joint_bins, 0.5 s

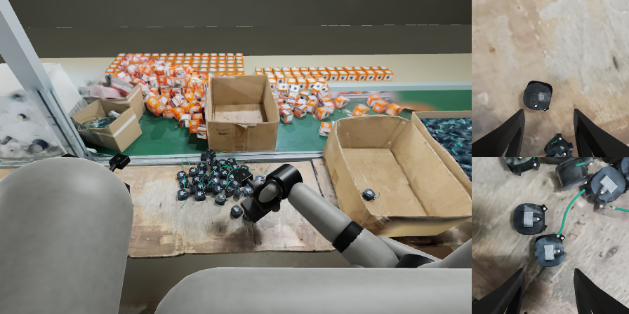R joints -4 14 -39 -104 14 74 3, 448 8 62, 27 22 -94, 64 -77 0, 44. L joints -4 55 -7 -93 25 52 -29, 484 421 77, 33 -10 -94, -31 -95 -1, 43. Torso joints 693. Base. Camera 63 61 696, 70 0 -72, 0 -100 0

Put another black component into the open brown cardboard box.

127 119 126 158 117 109 121 128 128 128 128 128 128 128 128 127 128 128 128 128
